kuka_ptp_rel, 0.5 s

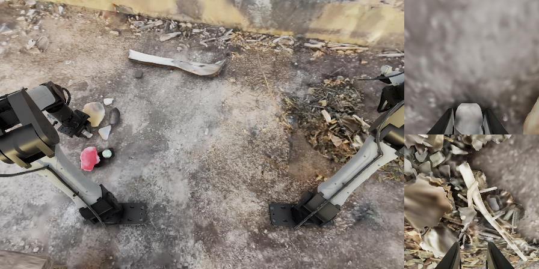R joints -42 134 138 -93 1 -51, 331 -613 142, 1 -2 -100, 15 -99 2, 22. L joints 31 114 76 -53 0 -34, 304 491 16, -1 0 -100, 90 -43 -1, 25. Camera -70 0 733, 46 2 -89, 1 -100 -2

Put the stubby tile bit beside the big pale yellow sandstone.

L: PTP_REL {A1 -0.08, A2 -2.78, A3 5.45, A4 -8.55, A5 0.00, A6 -0.08}
L: GRIP(36.0)
